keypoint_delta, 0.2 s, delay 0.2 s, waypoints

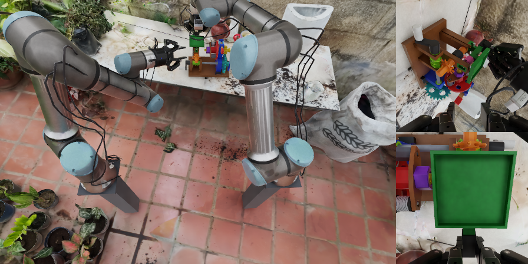R 7 780 1057, -3 96 29, -100 -3 -3, 20. L -55 726 842, 76 30 58, -9 -83 54, 40. Camera 944, 2 87 50, 100 -2 0

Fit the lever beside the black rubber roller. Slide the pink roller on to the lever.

R500500501480503489520504490 L500500500
